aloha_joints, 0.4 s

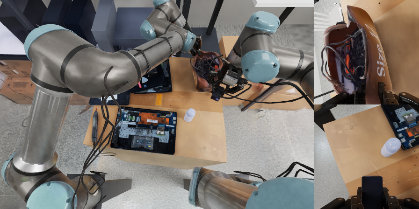R joints 76 -94 119 -105 -88 15, 400 -258 149, -16 8 -98, 49 87 0, 36. L joints 55 -40 63 -125 -129 -18, 653 -201 101, -24 -60 -77, 28 71 -64, 25. Camera 76 0 759, 40 0 -92, 0 -100 0
[0.956, -0.692, 1.103, -2.182, -2.245, -0.308, 0.29, 1.323, -1.644, 2.084, -1.837, -1.529, 0.255, 0.41]

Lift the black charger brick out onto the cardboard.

[0.956, -0.692, 1.103, -2.182, -2.245, -0.308, 0.00, 1.272, -1.557, 2.328, -2.165, -1.539, 0.204, 0.18]
